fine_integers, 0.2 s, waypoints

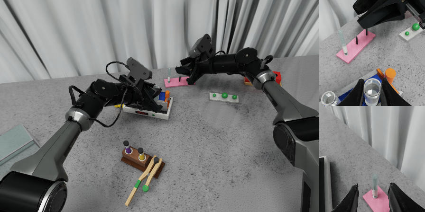R 576 -106 115, 53 72 -44, 81 -59 0, 30. L 483 -2 115, 51 -70 -50, -81 -59 0, 17. Camera 8 50 657, 60 -8 -80, -14 -99 0
57618,-10573,11480,-20726,-10529,-12952,2985,48276,-217,11484,21208,-10814,12308,1731

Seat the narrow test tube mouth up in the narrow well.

57618,-10572,11480,-20725,-10532,-12953,2884,48263,-221,10517,21238,-10918,12255,0
